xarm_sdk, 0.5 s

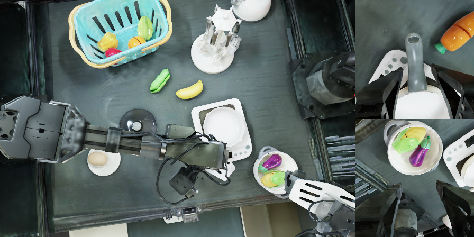R -241 -267 153, 24 1 -97, 47 87 12, 50. L -145 -65 53, 2 0 -100, 75 66 2, 41. Camera -132 11 712, 14 -2 -99, -14 -99 0
right.set_servo_cartesian([-240.9, -267.3, 152.6, 172.8, 11.9, 150.0])
right.set_gripper_position(675)
left.set_servo_cartesian([-144.5, -65.3, 52.6, 179.1, 0.8, 131.5])
left.set_gripper_position(548)

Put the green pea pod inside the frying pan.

right.set_servo_cartesian([-241.0, -267.1, 152.4, 172.7, 11.9, 150.0])
left.set_servo_cartesian([-147.7, -66.0, 106.4, 180.2, 2.3, 141.8])
left.set_gripper_position(559)
